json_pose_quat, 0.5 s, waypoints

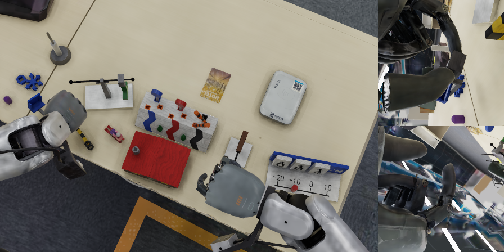R 325 33 241, 59 35 -73, -48 88 4, 23, tips -46 149 34, -12 173 84, -19 121 31, -40 123 35, -59 115 34. L 300 424 66, -10 68 -72, -91 23 34, 20, tips 45 -120 84, 40 -148 118, 16 -111 61, -1 -116 67, -23 -112 66. Camera 140 -5 1228, 25 13 -96, 47 -88 0
{"right": {"position": [0.325, 0.033, 0.241], "rotation": [0.352, -0.224, 0.902, 0.108], "gripper": 0.023, "thumb": [-0.046, 0.149, 0.034], "index": [-0.012, 0.173, 0.084], "middle": [-0.019, 0.121, 0.031], "ring": [-0.040, 0.123, 0.035], "little": [-0.059, 0.115, 0.034]}, "left": {"position": [0.300, 0.424, 0.066], "rotation": [0.163, -0.523, 0.767, 0.334], "gripper": 0.020, "thumb": [0.045, -0.120, 0.084], "index": [0.040, -0.148, 0.118], "middle": [0.016, -0.111, 0.061], "ring": [-0.001, -0.116, 0.067], "little": [-0.023, -0.112, 0.066]}}

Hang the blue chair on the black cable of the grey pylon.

{"right": {"gripper": 0.026}, "left": {"position": [0.310, 0.426, 0.088], "rotation": [0.139, -0.561, 0.765, 0.286], "gripper": 0.002}}
